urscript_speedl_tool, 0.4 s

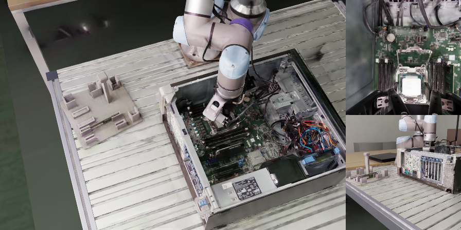R 160 1134 655, 0 100 1, 33 1 -94, 52. Camera 1184, 0 86 51, 100 0 0

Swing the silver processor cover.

speedl(in_tool([0.003, 0.000, -0.006, 0.00, 0.00, -0.02]), a=5)
rq_move(98)
